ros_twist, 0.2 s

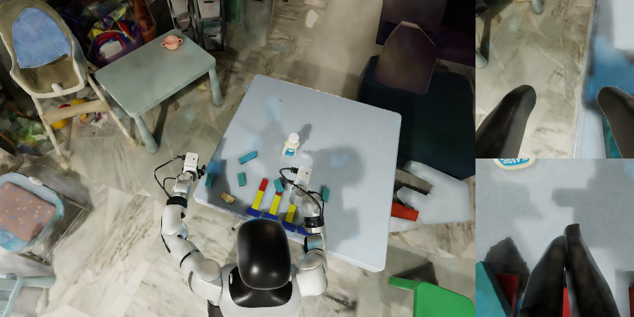R 373 -204 52, 68 -24 -70, -34 -94 -1, 4. L 453 209 58, 74 -17 -65, -23 -97 -1, 47. Camera -37 54 1019, 47 -1 -88, -3 -100 0

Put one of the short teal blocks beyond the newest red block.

right_twist: {linear: {x: -0.022, y: 0.126, z: 0.036}, angular: {x: -0.03, y: -0.02, z: 1.06}}
right_gripper: {position: 0.044}
left_twist: {linear: {x: 0.000, y: 0.000, z: 0.000}, angular: {x: 0.00, y: 0.00, z: 0.00}}
left_gripper: {position: 0.048}
